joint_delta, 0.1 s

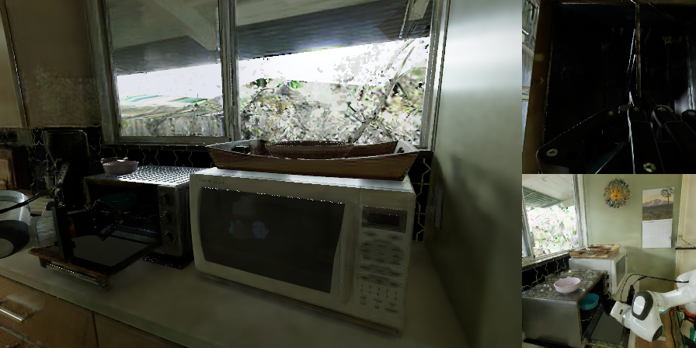R joints -51 -58 96 -145 -75 146 64, 502 190 146, 89 -46 1, 0 -1 -100, 6. Camera 33 -579 428, 85 48 -19, 49 -87 -2

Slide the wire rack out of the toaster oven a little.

R517506501491522482491494
